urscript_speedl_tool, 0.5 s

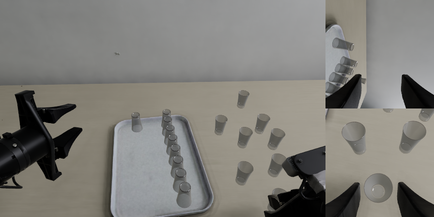R 229 402 222, -13 77 63, 98 -1 21, 43. L -186 285 323, 38 22 90, -7 -96 27, 45. Camera 462, -1 63 78, 100 2 0

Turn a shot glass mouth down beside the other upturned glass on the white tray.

speedl(in_tool([-0.013, -0.001, 0.019, 0.02, -0.01, -0.02]), a=5) # right
rq_move(161) # right
speedl(in_tool([0.000, 0.000, 0.000, 0.00, 0.00, 0.00]), a=5) # left
rq_move(141) # left
